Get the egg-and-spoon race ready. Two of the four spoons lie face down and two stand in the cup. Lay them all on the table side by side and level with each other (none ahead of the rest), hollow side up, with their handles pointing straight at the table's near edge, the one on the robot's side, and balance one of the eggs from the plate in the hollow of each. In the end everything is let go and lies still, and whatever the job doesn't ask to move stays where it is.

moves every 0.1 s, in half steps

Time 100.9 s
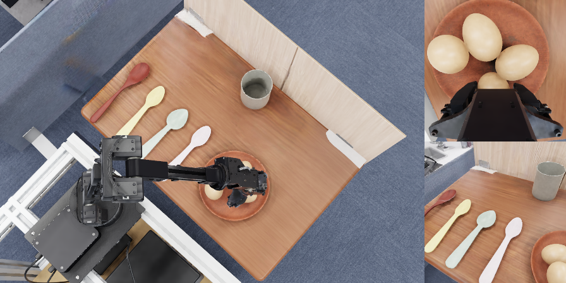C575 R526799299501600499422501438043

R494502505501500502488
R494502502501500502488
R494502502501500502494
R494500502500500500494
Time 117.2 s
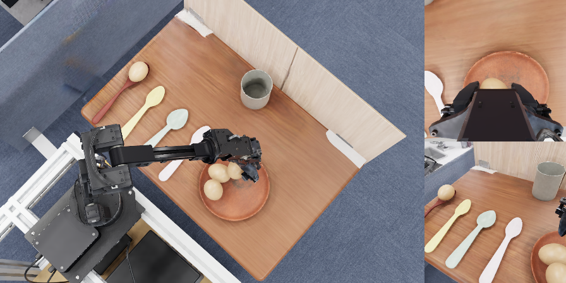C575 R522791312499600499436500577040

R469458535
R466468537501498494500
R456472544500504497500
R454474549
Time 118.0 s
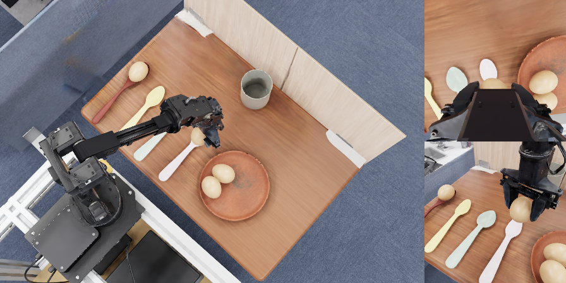C575 R501786330498600498441500581040

R452500553502500493500
R454502551
R454504551502498496500
R449510552502500496500
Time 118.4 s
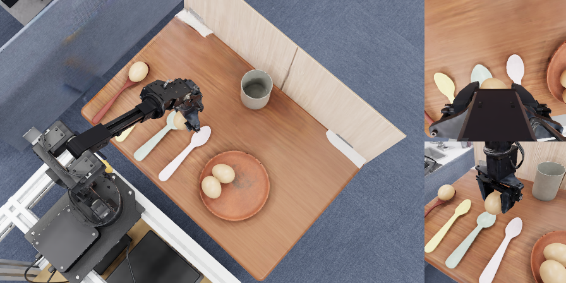C575 R493787338499600498443501582040

R449512552503500498500
R451512554
R455512556503500498500
R457510552
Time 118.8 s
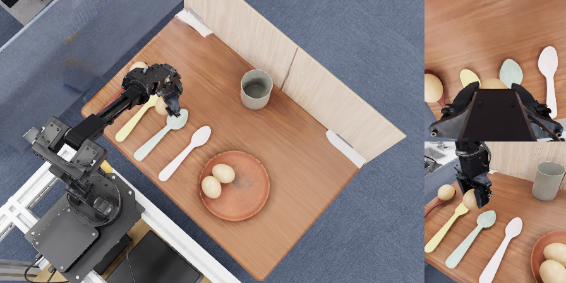C575 R483790347499600499446501584040

R465514543
R474516535502498496500
R481514530
R488506524
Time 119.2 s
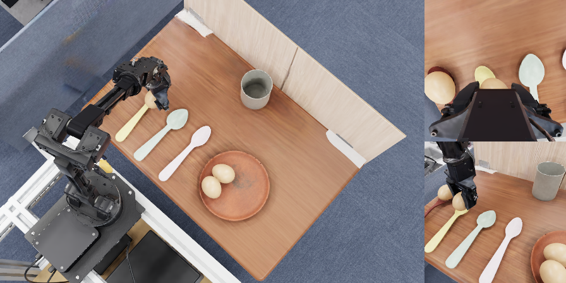C575 R476795352499600497447502585040

R495506516
R497510512
R497510510
R498510507502500499500
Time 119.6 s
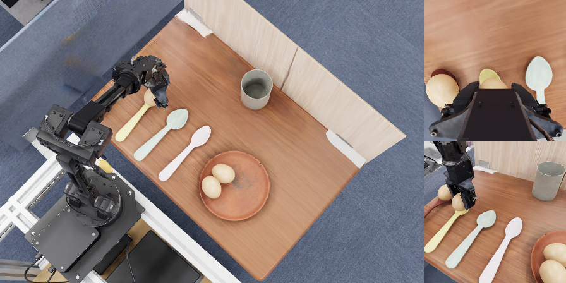C575 R476797354500600499447501585040

R498506507
R499510506
R499512506
R499508506
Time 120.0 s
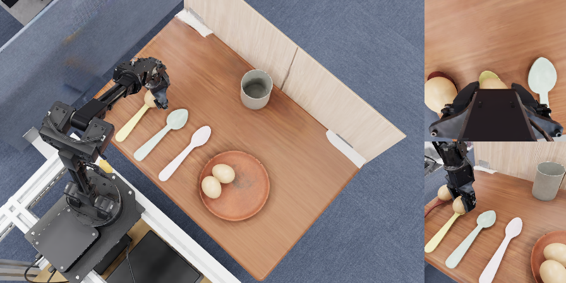C575 R475799354500600499447501585040

R499502506
R501498507
R502498506
R501498507
R501498507
R501498504
hold
R501498504
hold
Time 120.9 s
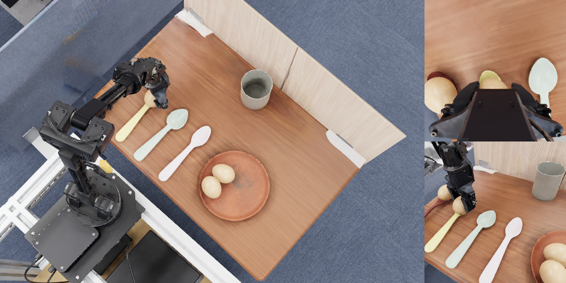C575 R475799355501600499447501585040

R501500502500500500514
R500500503500500500511
R500500500500500500508
hold
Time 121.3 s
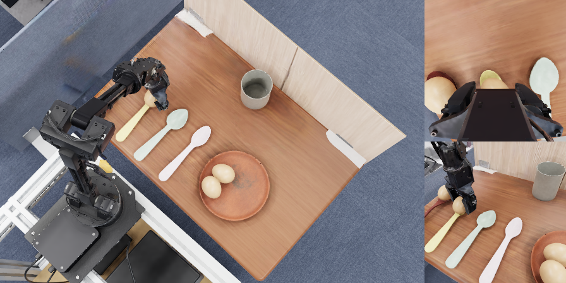C575 R475800355500600499447501584050

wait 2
R501482502
R502464506
R507450502503498500500
R512440499
R515446480504492499500
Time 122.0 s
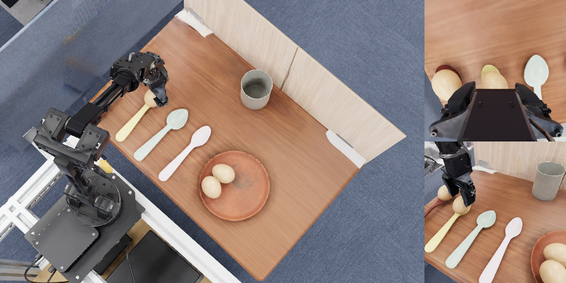C575 R475793354500600497445502583050

R519458462501486502500
R529470447501482502500
R535484435501478502500
R526490452500488503500
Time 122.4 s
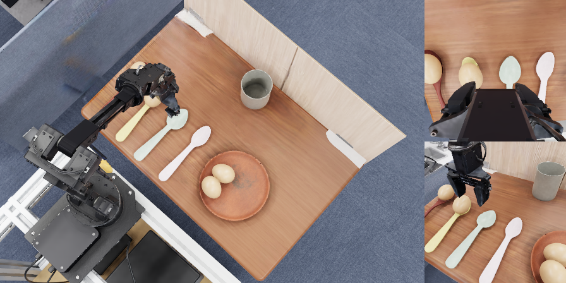C575 R482787345501600498430503572050

R524492453501488504500
R530494441502478503500
R528494448501486502500
R528494448501488502500
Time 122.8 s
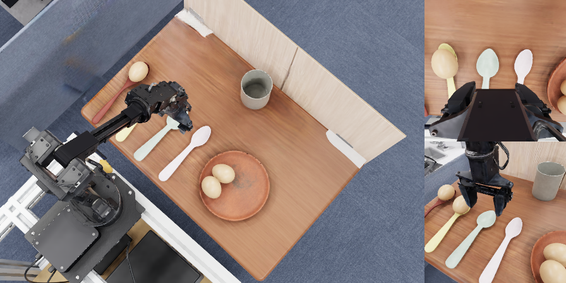C575 R488787335501600497420502559050

R532496440502478503500
R527496446502486503500
R527498446503488500500
R529498439503480500500
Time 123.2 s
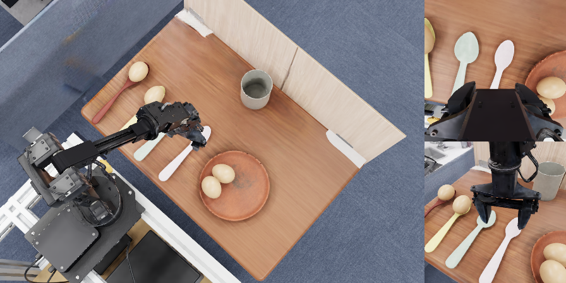C575 R494787324500600497410502544050

R525498448504486502500
R532500450504488499500
R538502445504480499500
R533502449504486499500
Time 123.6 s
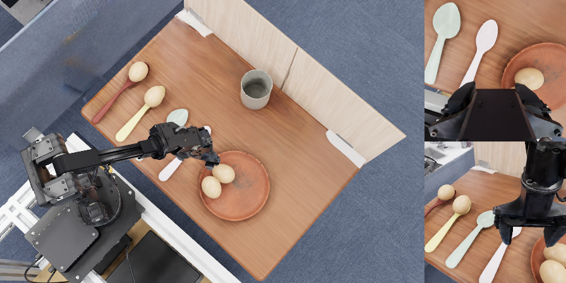C575 R500787313501600498404501529050

R527504456503490500500
R520508461501490502500
R520508467503494500500
R517506474503494500500
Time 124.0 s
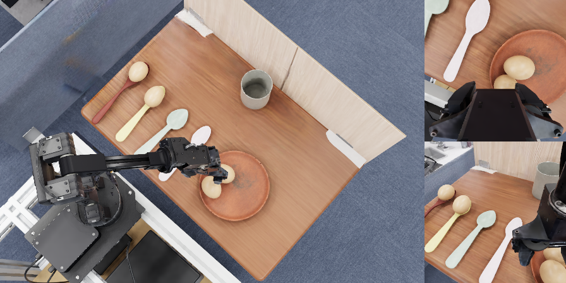C575 R503788306500600498402500519050

R515504480503496500500
R510504484503498500500
R510502487502498499500
R510502487502498499500
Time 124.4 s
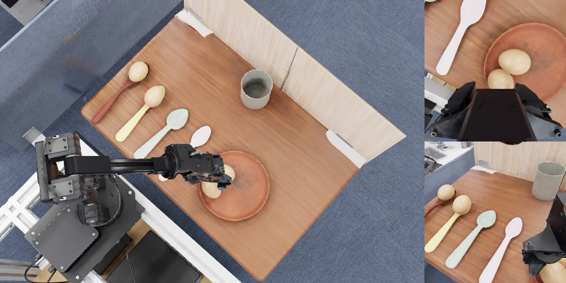C575 R505789303500600498401500516050

R510504487503496500500
R509504485503496500500
R509502488
R508500494
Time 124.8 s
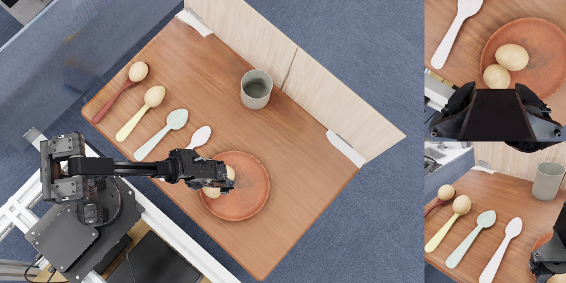C575 R506789301500600498401500512050

R504500499
hold
hold
R498512501
R494524502501500502500
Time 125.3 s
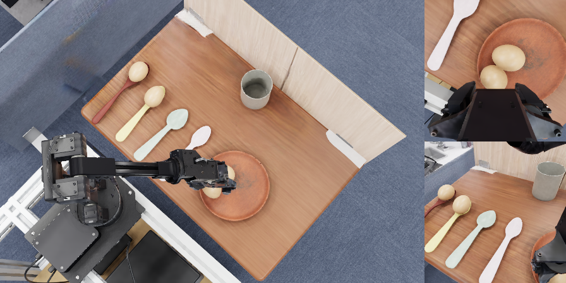C575 R507790301502600499401502513050

R493530501
R494528502
R494524502
R494520502
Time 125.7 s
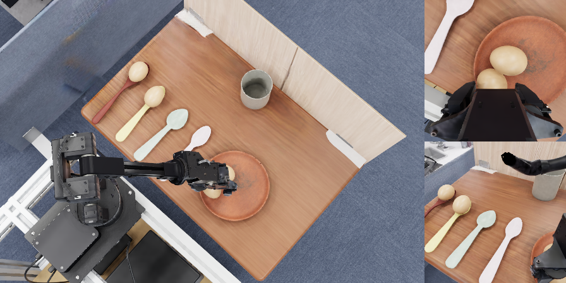C575 R508794301502600499401502513050

R494512502
R496512501
R496514501
R493518501
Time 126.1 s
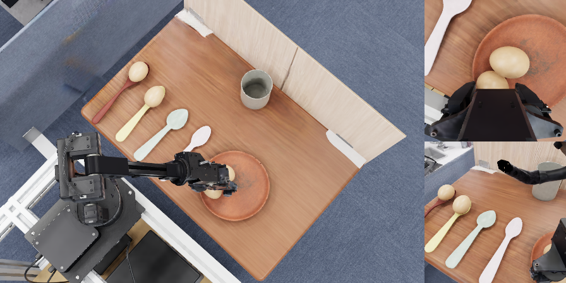C575 R508796301502600499401502513050

R494514502
R496508501502500503494
R496504501501500502494
R494502499501500502488
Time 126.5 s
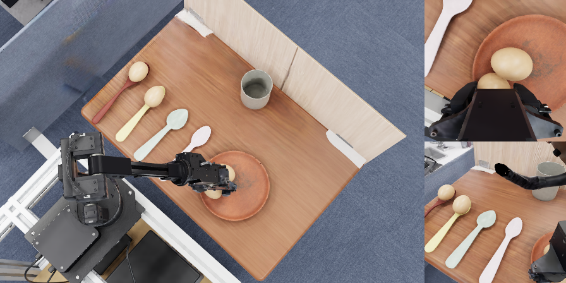C575 R507798301501600499401501512044

R496502501501500502488
R496502501500500503488
R496502501500500500494
R497502500500502500494
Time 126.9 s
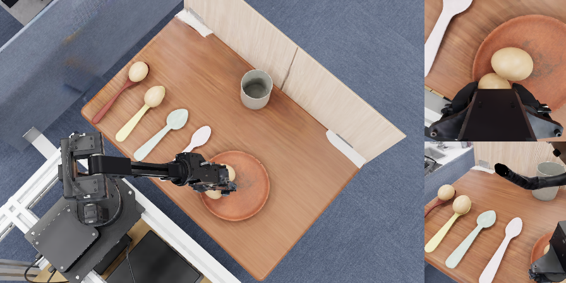C575 R507798301501600499401501512043

R497500500500502500494
R497500500501500502504
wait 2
R500486500500500500500
R506468501499500498500
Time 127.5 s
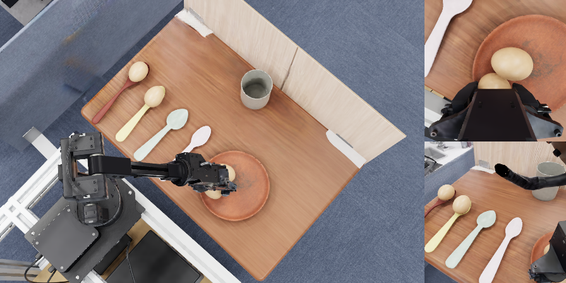C575 R507798301500600500401500512043

R505456506498504497500
R504448512499508496500
R500452520499514496500
R496458531498520497500
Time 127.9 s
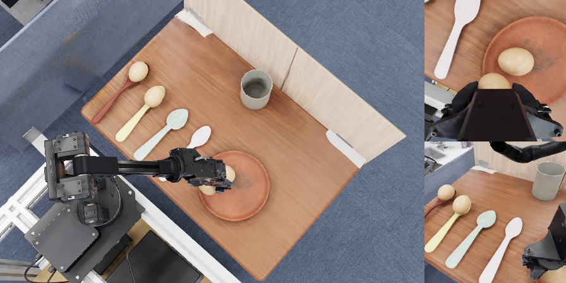C575 R504791303496600500403496525043

R492470542496526498500
R490478549494530499500
R485486549493530501500
R485492549494528499500
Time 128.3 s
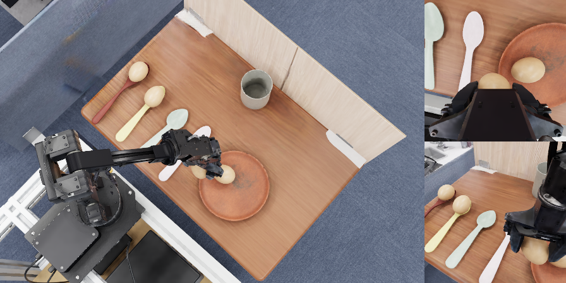C575 R500789312493600497413495550043

R484494551493528498500
R484496551492530499500
R484498551492530499500
R484498551493530498500
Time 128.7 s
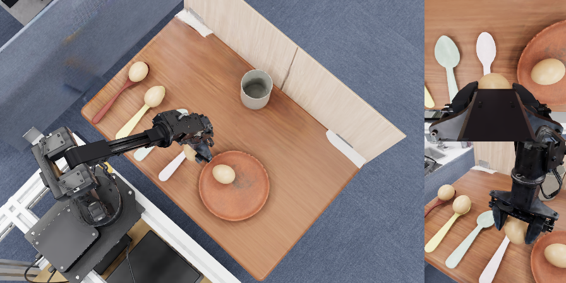C575 R496789322492600495430497571043

R481504550492528499500
R481504550492528499500
R481504550490530497500
R481504550490530497500
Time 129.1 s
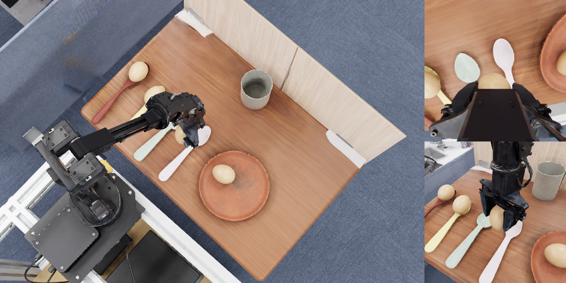C575 R491791332489599493451501587043

R483504549492528496500
R484506548491526495500
R493502531495512497500
R497510525498506497500
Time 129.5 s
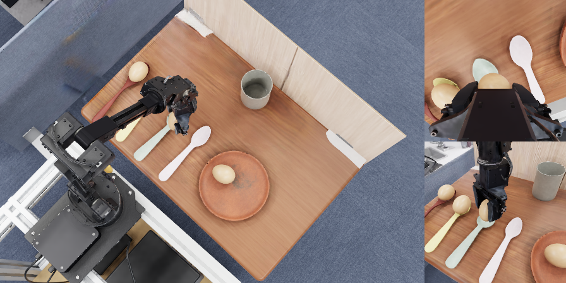C575 R487792338488599490467506594043

R500514523498512494500
R500510520499506496500
R501512512
R503512508500500497500
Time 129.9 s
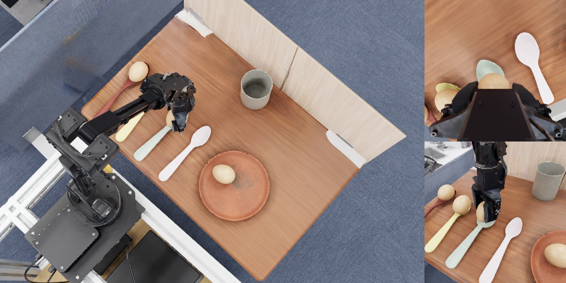C575 R486795340488599488472508596043

R501514504
R502512503
R504508505499500498500
R502510503
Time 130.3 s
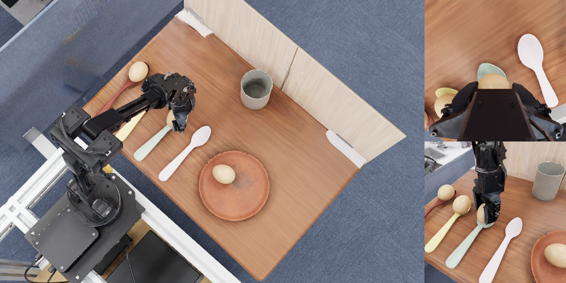C575 R486797341488599489473508596043

R502514503
R505510503
R502504503
hold
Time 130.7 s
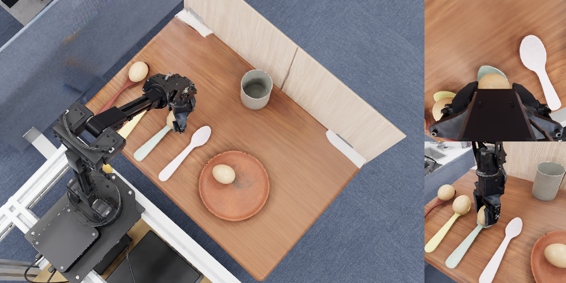C575 R486799341488599488473508596043

hold
R502498503
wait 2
R504500502
hold
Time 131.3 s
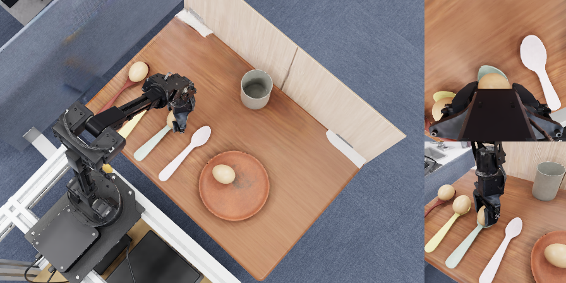C575 R486799341488599488472508596043

hold
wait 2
R500500500500500500514
R500498500502500499509
R500500500500500500506
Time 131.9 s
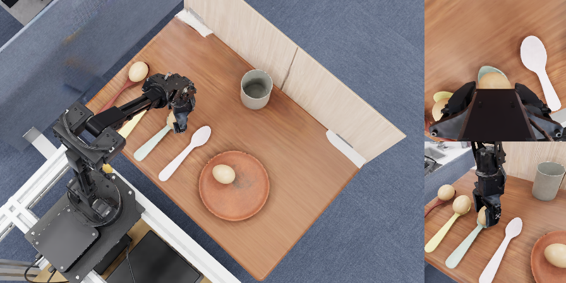C575 R486799341489599488472508596050

hold
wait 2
R501484502
R504466505502500499500
R508452501503502498500
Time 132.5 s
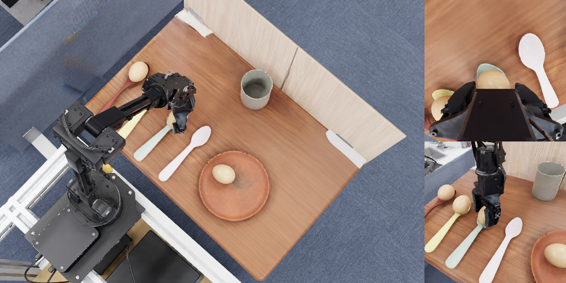C575 R486797341487598487472509596050

R512442499505504496500
R520448484505510493500
R526458472505514493500
R540474456507524492500
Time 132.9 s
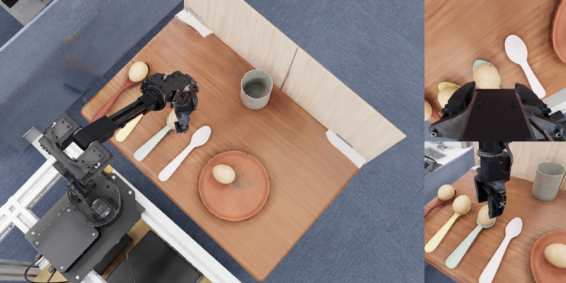C575 R489789338490599489478508597050

R549488446507528489500
R536496459505520493500
R532500460503520495500
R542500450504526492500
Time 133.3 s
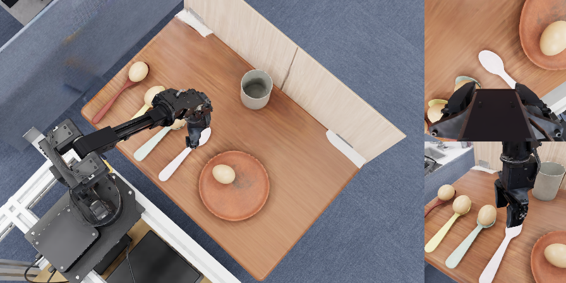C575 R497788329492599492494507600050

R537500453505522493500
R539502452505522493500
R540502451505526493500
R534504453503524495500
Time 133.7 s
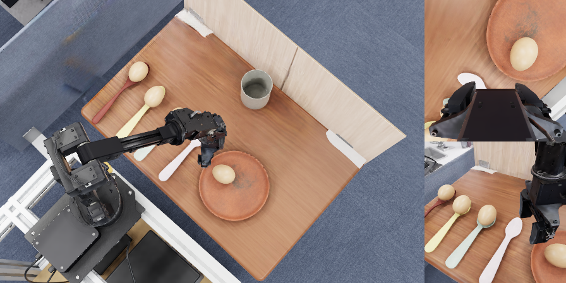C575 R504789320496600496510504599050

R530502461503520495500
R528500468503518495500
R526500472503516495500
R523500477503512498500
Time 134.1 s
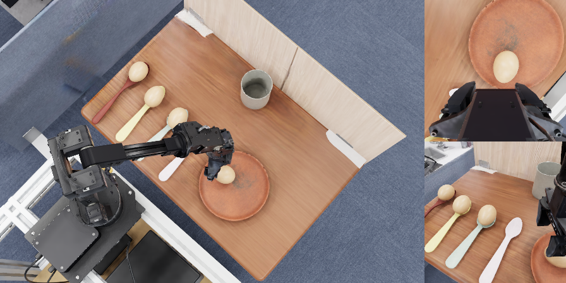C575 R508789315499600498519503598050

R518502481502510499500
R516500485502508499500
R513500487503508498500
R513500487503508498500
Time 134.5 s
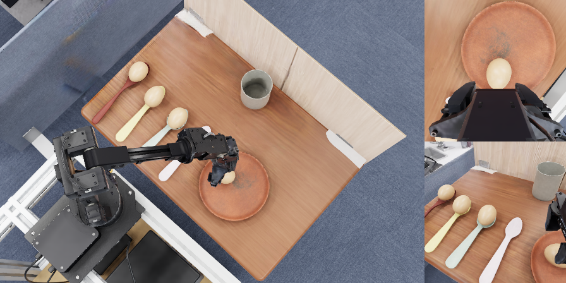C575 R511790312499600498524502597050

R512500486503508498500
R515500486503508498500
R511500491
R508500497
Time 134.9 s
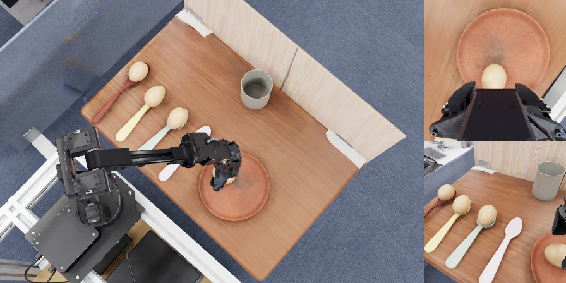C575 R512790310500600498528502596050

R504500499
R504498499
hold
hold
hold
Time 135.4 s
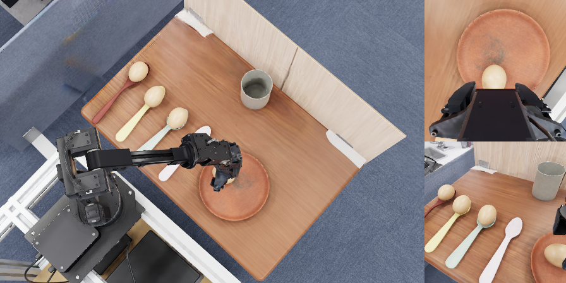C575 R513790309500600499528501596050

hold
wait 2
R497512500
R496524498498500501500
R493532498
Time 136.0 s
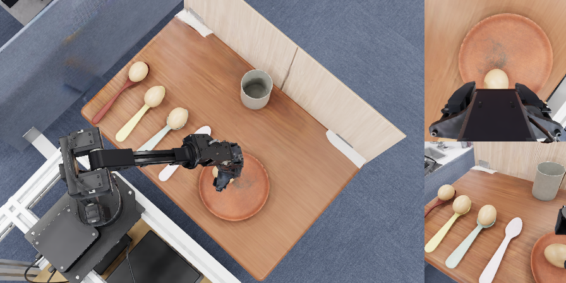C575 R514791310502600500528500596050

R493530498
R492526496
R492520496
R493512498
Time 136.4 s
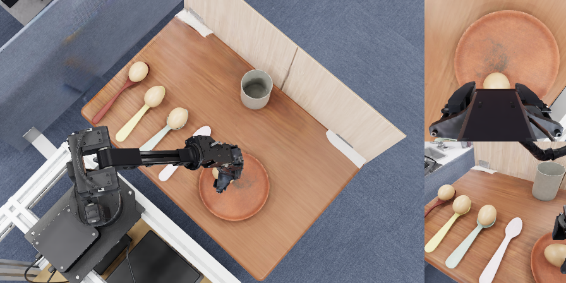C575 R514795310502600500528500596050

R493514498
R493518498
R490520497
R492516499
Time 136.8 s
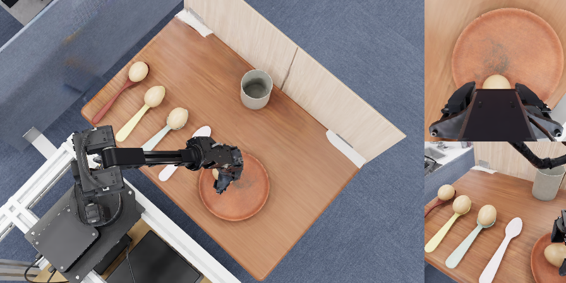C575 R514798310502600500528500596050

R493510498500500503494
R493506498500500503494
R493504498500500503488
R493504498500500503488
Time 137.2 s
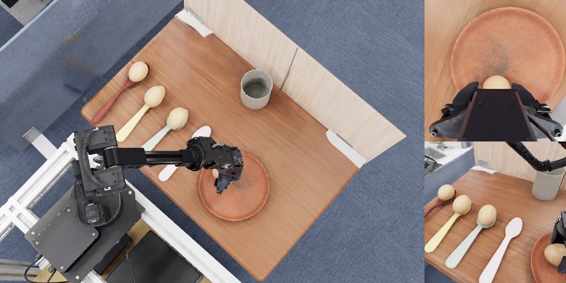C575 R514798310502600500528500596040

R493504498500500503488
R494504499498500501488
R494504499498500501494
R496502498498500501494
